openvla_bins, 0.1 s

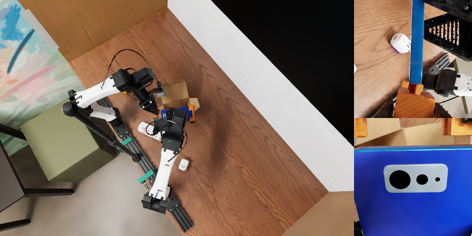R -19 -7 1096, -9 -44 89, -8 -89 -45, 76. L -102 -32 1090, 55 71 43, 11 45 -89, 23. Camera 1349, 1 -31 -95

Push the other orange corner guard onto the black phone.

128 128 128 128 128 128 94 128 128 128 128 128 128 0
